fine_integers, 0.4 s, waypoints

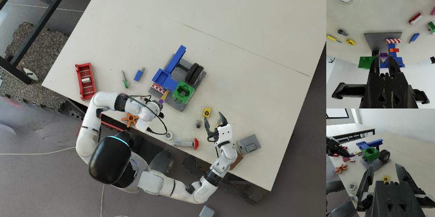R 333 -253 222, 73 65 -20, 66 -75 -1, 57. L 304 -25 155, 49 -6 -87, 13 99 1, 19. Camera 27 -169 1398, 21 9 -97, 41 -91 0
33349,-25259,22227,-19965,-7495,-16327,5656,30370,-2538,15532,1775,26202,-374,1870

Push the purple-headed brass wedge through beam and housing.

33351,-25247,22223,-19945,-7484,-16328,5688,30829,-2774,15890,1829,26111,-368,0
